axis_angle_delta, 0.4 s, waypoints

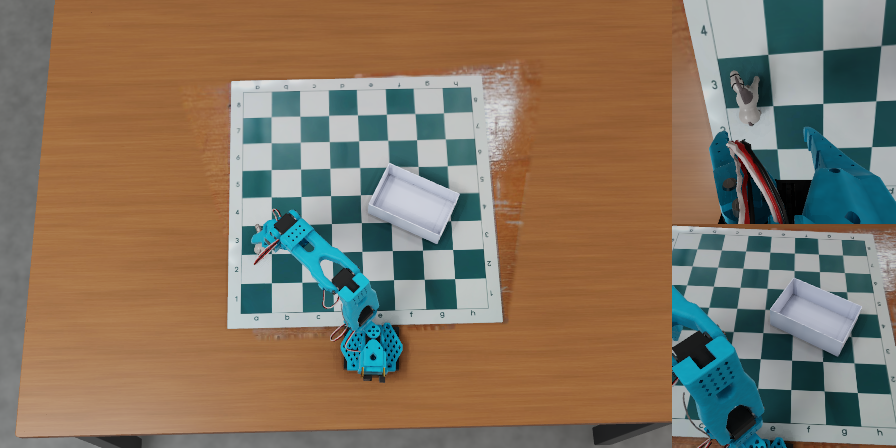R 159 171 77, 11 8 -99, -3 -100 -8, 56. Camera -345 58 1629, 33 1 -94, 2 -100 0

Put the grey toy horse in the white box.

position: 0.9 3.2 -0.8; rotation: 0.72 -0.70 0.03 0.6; gripper: 4.9
